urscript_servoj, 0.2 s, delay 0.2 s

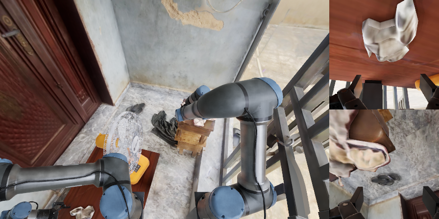R joints -75 -125 -111 -11 100 -205, 656 -119 234, 31 28 -91, -66 75 0, 80. L joints 16 -154 -97 -62 94 3, 6 623 -26, 12 -68 -72, 99 17 0, 80. Camera -103 27 1153, 63 0 -77, 0 -100 0
servoj([-1.3044, -2.1899, -1.9378, -0.1929, 1.7523, -3.5762]) # right
rq_move(23) # right
servoj([0.2745, -2.6922, -1.6960, -1.0852, 1.6450, 0.0595]) # left
rq_move(23) # left

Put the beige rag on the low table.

halt
